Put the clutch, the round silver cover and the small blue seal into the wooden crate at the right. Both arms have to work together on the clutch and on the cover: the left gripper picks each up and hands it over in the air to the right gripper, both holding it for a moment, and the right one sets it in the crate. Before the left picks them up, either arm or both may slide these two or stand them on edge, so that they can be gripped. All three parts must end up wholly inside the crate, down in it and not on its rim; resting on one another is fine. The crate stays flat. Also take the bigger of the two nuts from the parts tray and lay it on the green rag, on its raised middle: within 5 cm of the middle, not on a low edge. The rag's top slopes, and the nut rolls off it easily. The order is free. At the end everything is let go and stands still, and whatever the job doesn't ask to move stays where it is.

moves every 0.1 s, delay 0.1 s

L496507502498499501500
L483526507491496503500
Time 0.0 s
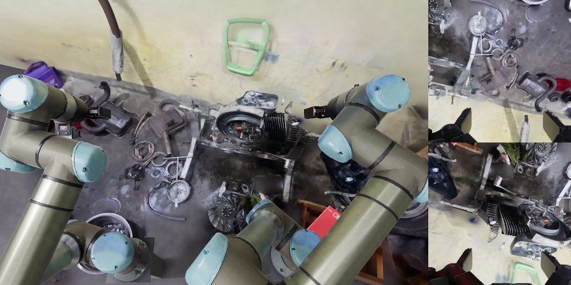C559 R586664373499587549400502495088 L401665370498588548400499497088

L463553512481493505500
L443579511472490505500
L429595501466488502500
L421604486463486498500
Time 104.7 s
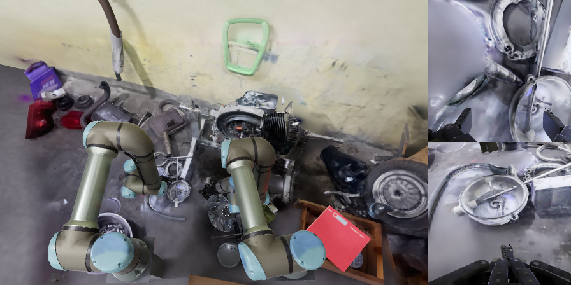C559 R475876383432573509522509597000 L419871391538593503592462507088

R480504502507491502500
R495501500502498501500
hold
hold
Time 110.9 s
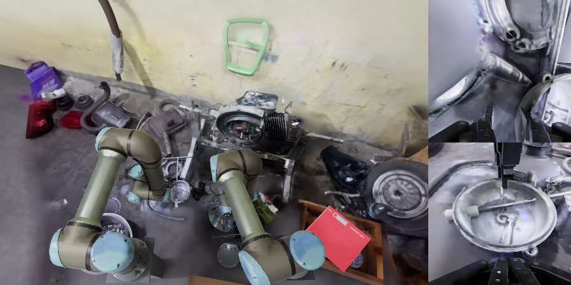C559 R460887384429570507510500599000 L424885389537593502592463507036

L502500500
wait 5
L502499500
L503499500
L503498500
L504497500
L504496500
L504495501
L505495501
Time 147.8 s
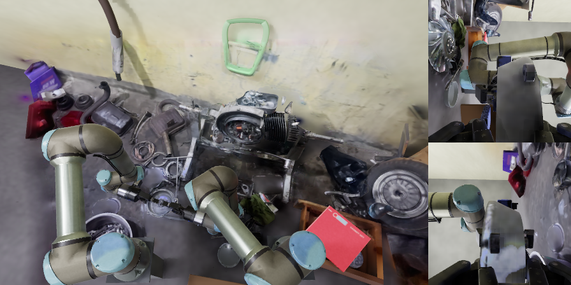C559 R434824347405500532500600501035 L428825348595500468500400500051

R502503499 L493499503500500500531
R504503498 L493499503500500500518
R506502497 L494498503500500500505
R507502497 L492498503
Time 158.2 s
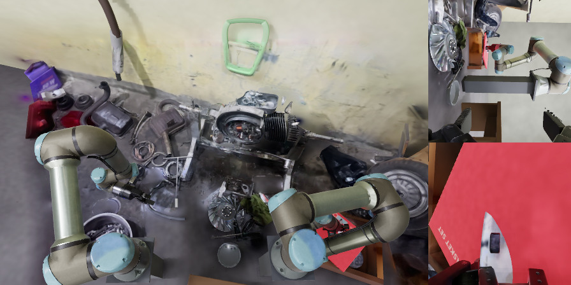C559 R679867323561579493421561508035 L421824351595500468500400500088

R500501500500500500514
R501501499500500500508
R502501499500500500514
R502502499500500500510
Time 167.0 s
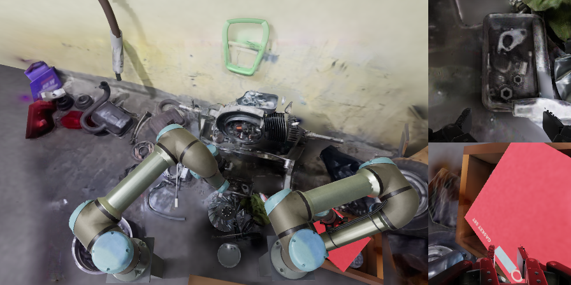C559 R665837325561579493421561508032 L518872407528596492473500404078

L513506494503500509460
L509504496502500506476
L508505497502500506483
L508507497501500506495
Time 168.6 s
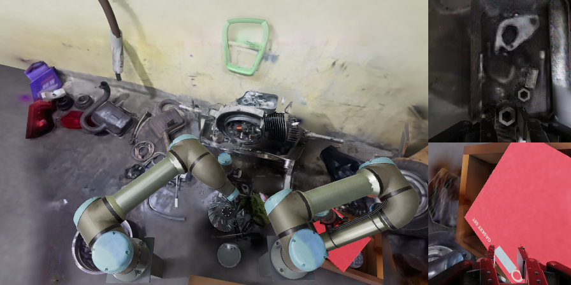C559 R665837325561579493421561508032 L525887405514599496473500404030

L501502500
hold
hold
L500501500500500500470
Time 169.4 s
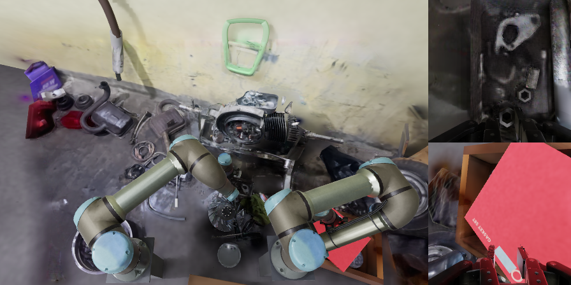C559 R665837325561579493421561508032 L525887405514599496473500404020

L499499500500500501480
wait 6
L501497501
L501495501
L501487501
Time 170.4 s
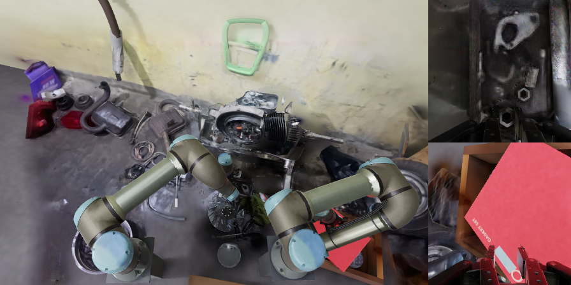C559 R665837325561579493421561508032 L524887405513599496473500404020

L501480501
L501473501
L501470501
L501472501
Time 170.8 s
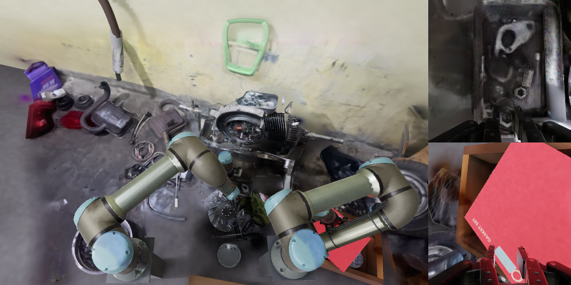C559 R665837325561579493421561508032 L524880405513599496473500404020

L501475501
L501486501
L500493500
hold
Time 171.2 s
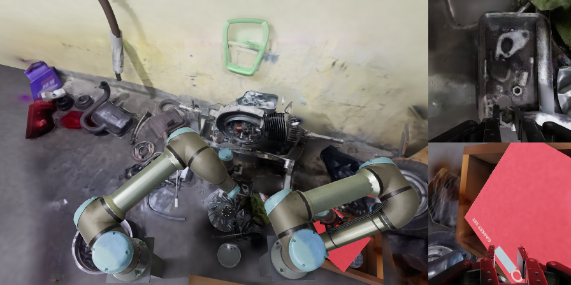C559 R665837325561579493421561508032 L524873405513599496473500404020

hold
L501499501
L501499501
L501499501
L501499501
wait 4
L524496478499500495490
L565489433495499486490
L580485411493499483490
L551490438494499489490
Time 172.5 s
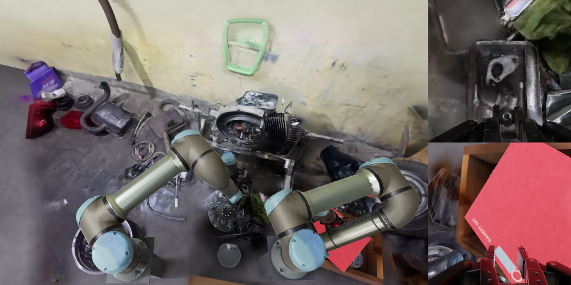C559 R665837325561579493421561508032 L538871392523597494474500404020

L515497480498500497490
hold
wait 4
L521500479498500495490
L558498438493501485490
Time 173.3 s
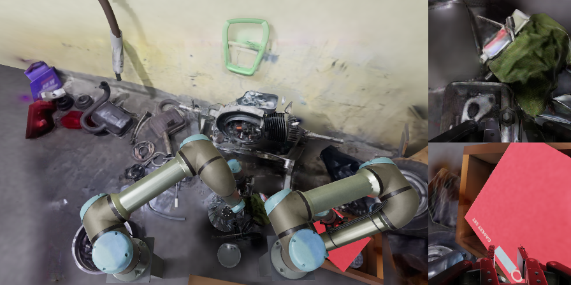C559 R665837325561579493421561508032 L547869382529595491474499403020

L571496418491502482490
L545498442493502488490
L513500481498500497490
hold
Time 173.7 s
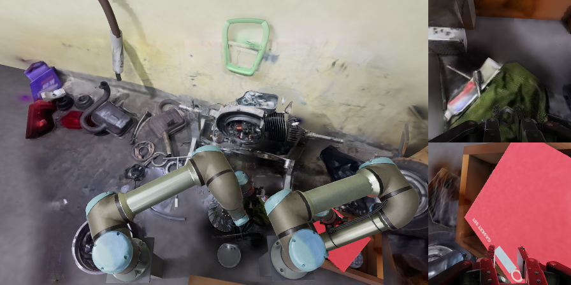C559 R665837325561579493421561508032 L567868362544588483472496404020

hold
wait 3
L500502499
L500503499
L501503499
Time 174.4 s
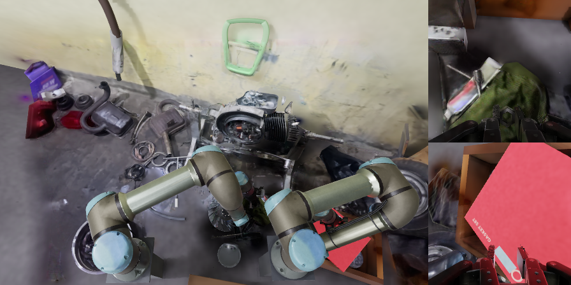C559 R665837325561579493421561508032 L567868362544588484472496404020

L501503500
L501503500
L500503500
hold
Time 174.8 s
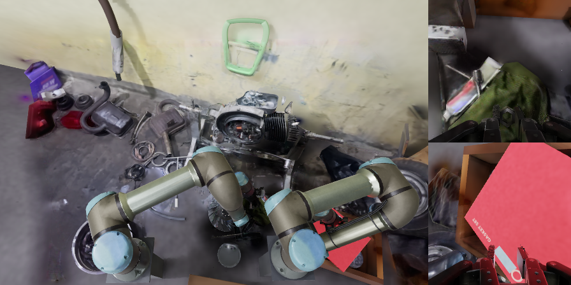C559 R665837325561579493421561508032 L567869362544588484472496404020

L500502499
L501502499
L501503499
L501503500
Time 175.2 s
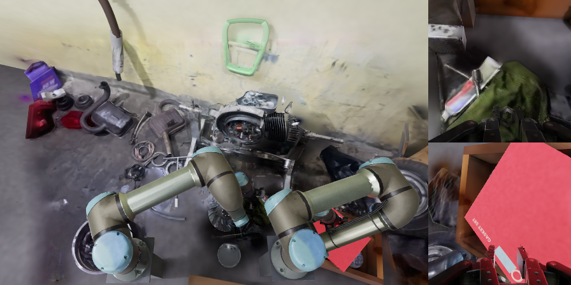C559 R665837325561579493421561508032 L567870361544588484472496404020

L500504500
L501503500
L501503500
L501503500
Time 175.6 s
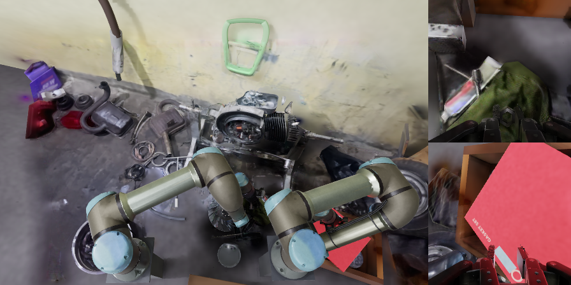C559 R665837325561579493421561508032 L568871361544588484472496404020

L500503500
L500503499
L500503499
L501504499
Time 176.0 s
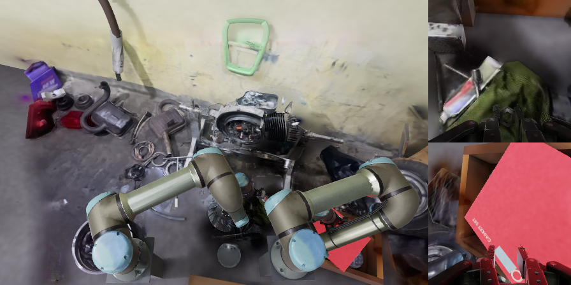C559 R665837325561579493421561508032 L568871361544588484472496404020

L501503500
L501503500
L500503500
L500504500
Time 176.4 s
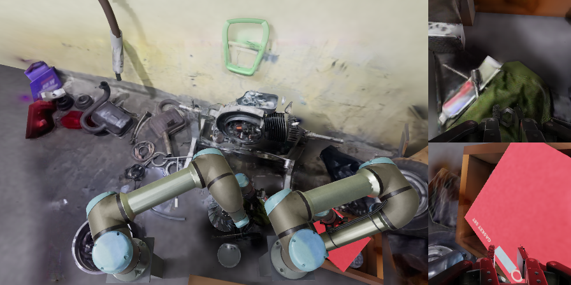C559 R665837325561579493421561508032 L568872361544588484472496404020

L500503500
L501502500
L500502499
L500502499
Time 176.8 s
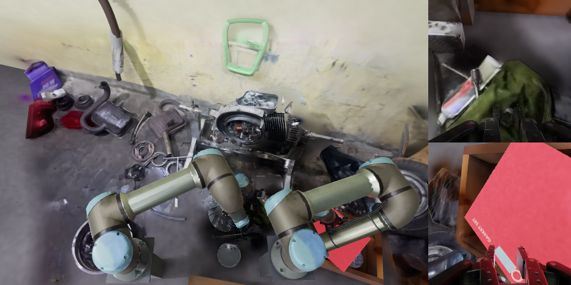C559 R665837325561579493421561508032 L568873361544588484472496404020

L500502499
L500502500
L500502500
L500502500
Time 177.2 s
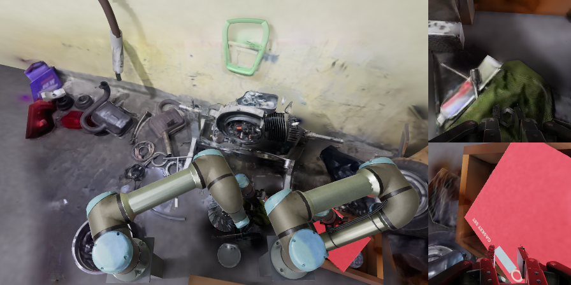C559 R665837325561579493421561508032 L569874361544588484472496404020

L500502500
L500502500
L500502500
L500502499
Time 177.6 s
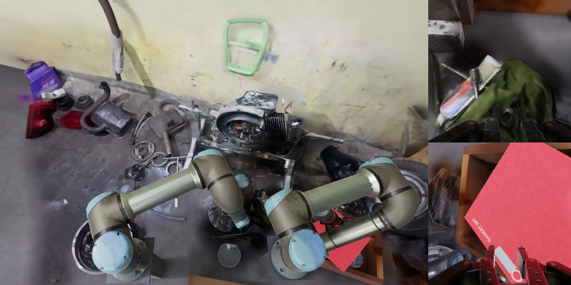C559 R665837325561579493421561508032 L569874361544588484472496404020

L500500500
hold
hold
L500498501
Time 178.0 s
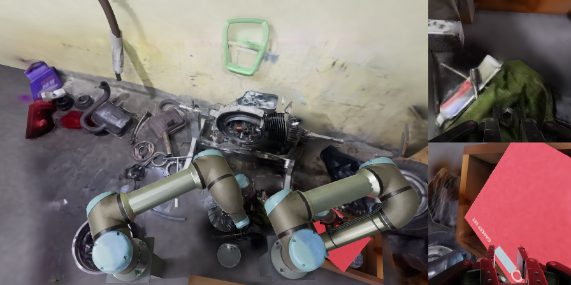C559 R665837325561579493421561508032 L569874361544588484473496404020

L500497501
L500496501
L501497501
L501497501
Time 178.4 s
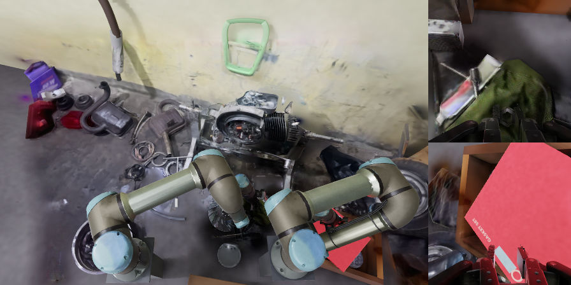C559 R665837325561579493421561508032 L568874361544588484472496404020

L502498501
L502498501
L502498501
L501498501
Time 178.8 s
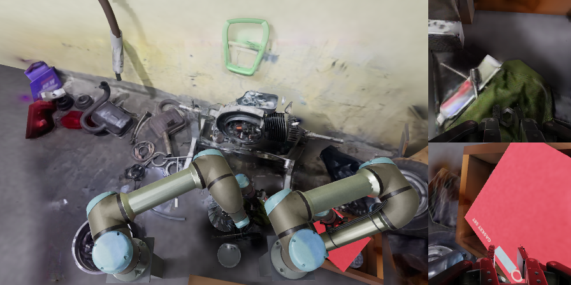C559 R665837325561579493421561508032 L569874361544588484472496404020

L501498501
hold
hold
hold
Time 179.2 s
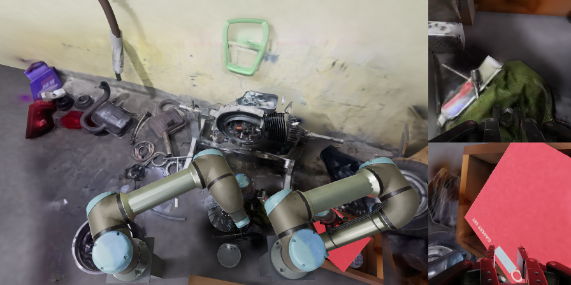C559 R665837325561579493421561508032 L569873361544588484472496404020

hold
hold
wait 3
L500500500500500500518
L500500500500500499518
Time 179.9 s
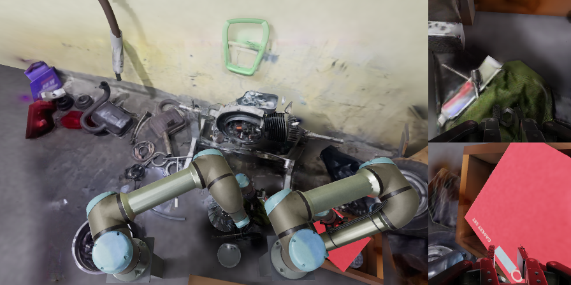C559 R665837325561579493421561508032 L569873361544588484472496404020

L500500500500500499518
L500500500500500500510
L498500499
L497499500
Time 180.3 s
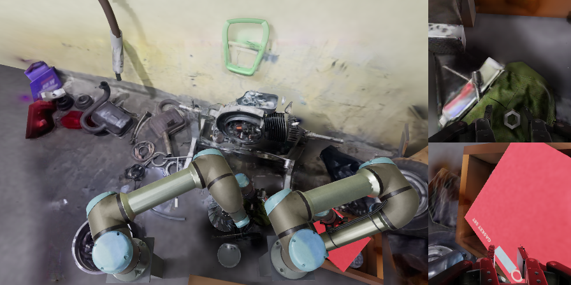C559 R665837325561579493421561508032 L569873361545588484473496404038

L497488501
L495480503
L491467506
L489460507
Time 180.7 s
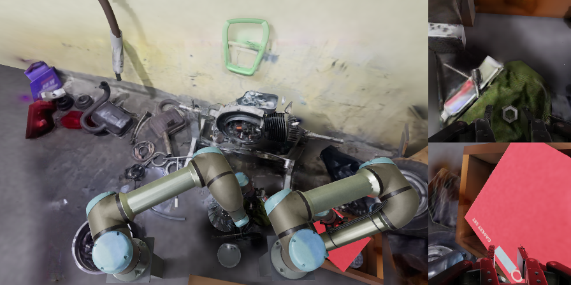C559 R665837325561579493421561508032 L567869361544588483473496404038

L488454508
L487453508
L489460507
L491467506
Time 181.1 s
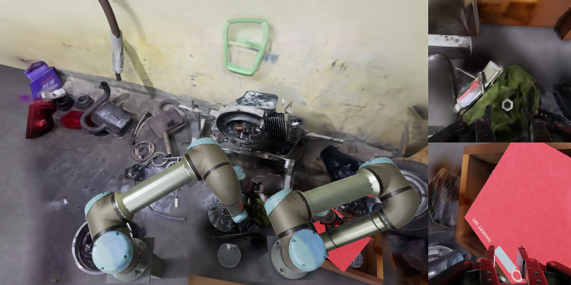C559 R665837325561579493421561508032 L562854364544588484473496404038

L496482503
L498491502
hold
hold
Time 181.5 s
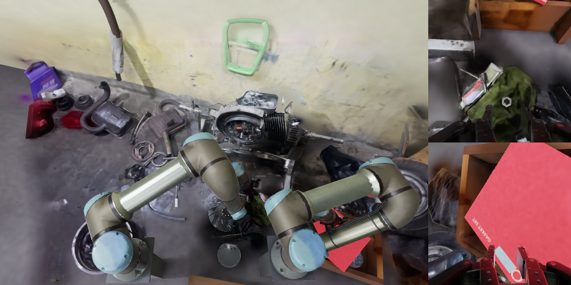C559 R665837325561579493421561508032 L560848365544588484473496404038

hold
hold
hold
hold
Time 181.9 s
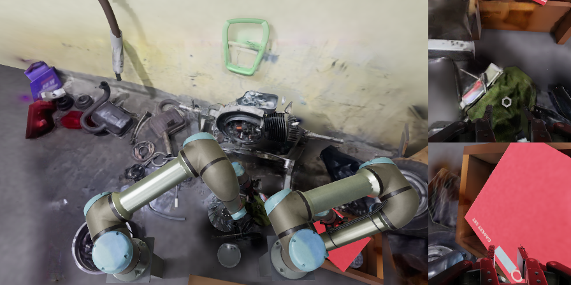C559 R665837325561579493421561508032 L560848365544588484472496404038

hold
hold
hold
hold
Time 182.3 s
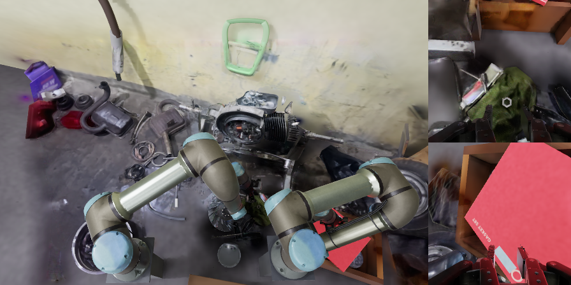C559 R665837325561579493421561508032 L560848365544588484472496404038

hold
hold
hold
hold
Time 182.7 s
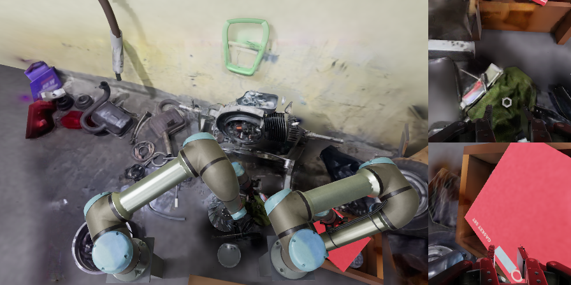C559 R665837325561579493421561508032 L560848365544588484472496404038

done
